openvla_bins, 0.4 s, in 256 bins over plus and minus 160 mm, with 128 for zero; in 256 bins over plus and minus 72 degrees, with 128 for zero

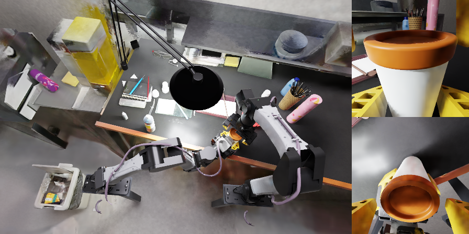R 269 76 851, -5 47 88, 72 63 -30, 83. L 268 106 911, 81 -52 29, 59 72 -37, 54. Camera 908, 0 -46 -89

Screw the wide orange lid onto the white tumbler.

128 129 128 129 108 91 227 128 128 128 128 128 128 116
